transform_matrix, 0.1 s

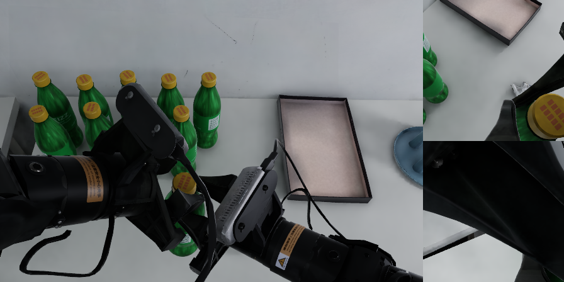R 198 1 307, 54 81 -22, 83 -56 0, 38. L 194 4 348, 39 -59 -71, -83 -55 0, 53. Camera 2 -8 721, 56 -6 -83, -4 -100 5
right matrix: 0.121 0.831 0.544 0.198 0.184 -0.557 0.810 0.001 0.976 0.002 -0.220 0.307; gripper: 0.038
left matrix: 0.393 -0.834 0.388 0.194 -0.591 -0.552 -0.588 0.004 0.705 0.002 -0.710 0.348; gripper: 0.053

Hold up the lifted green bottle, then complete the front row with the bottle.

right gripper: 0.000
left matrix: 0.395 -0.833 0.388 0.198 -0.589 -0.554 -0.588 -0.002 0.705 0.004 -0.709 0.341; gripper: 0.013
